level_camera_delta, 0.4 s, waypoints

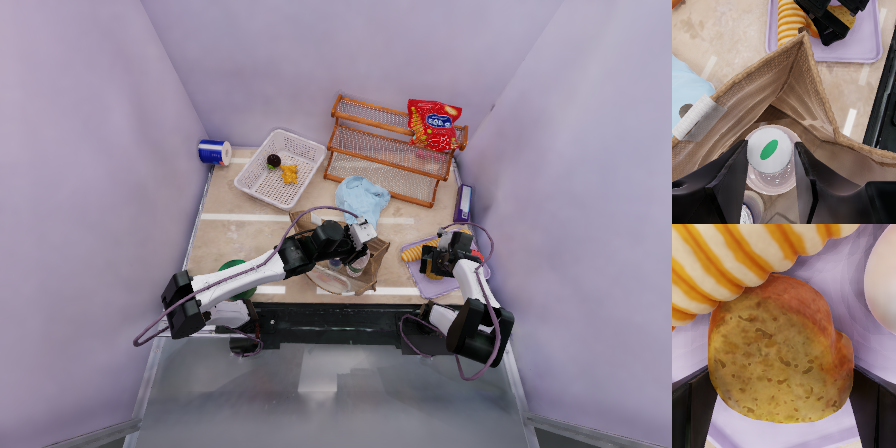R 414 947 294, 5 94 34, 99 -1 -13, 85. L 115 735 297, 84 42 34, 37 1 -93, 29. Camera 967, 4 89 45, 100 -5 0

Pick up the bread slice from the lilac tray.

R498500503501499501500 L496502498499499501489
